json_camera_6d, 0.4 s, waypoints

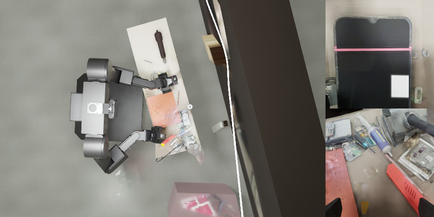R 7 180 1887, 72 3 69, -4 100 0, 71. L 33 -185 1977, 31 -9 95, 27 96 1, 95. Base. Camera 2005, 3 0 -100
{"right": {"position": [0.007, 0.180, 1.887], "rotation": [0.690, 0.026, -0.724, -0.038, 0.999, 0.000], "gripper": 0.071}, "left": {"position": [0.033, -0.185, 1.977], "rotation": [0.911, -0.256, -0.323, 0.273, 0.962, 0.005], "gripper": 0.095}, "base": [0.000, 0.000, 0.000]}

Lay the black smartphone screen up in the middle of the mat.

{"right": {"position": [0.007, 0.180, 1.887], "rotation": [0.689, 0.028, -0.724, -0.038, 0.999, 0.002], "gripper": 0.071}, "left": {"position": [0.034, -0.187, 1.977], "rotation": [0.908, -0.251, -0.335, 0.270, 0.963, 0.009], "gripper": 0.096}, "base": [0.000, 0.000, 0.000]}
